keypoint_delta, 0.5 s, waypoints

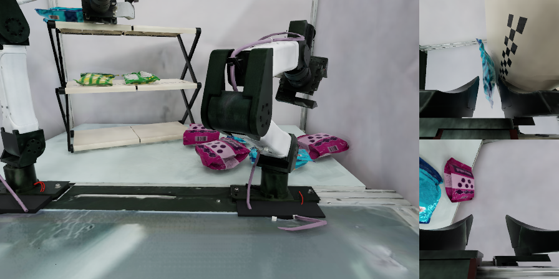R 304 84 799, 42 37 83, 31 -92 25, 84. L -413 -148 1020, -39 22 89, 8 98 -21, 46. Camera 324, 0 28 96, 100 0 0

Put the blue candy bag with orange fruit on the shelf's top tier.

R501500500498500501499500501 L517502467502524491502493506
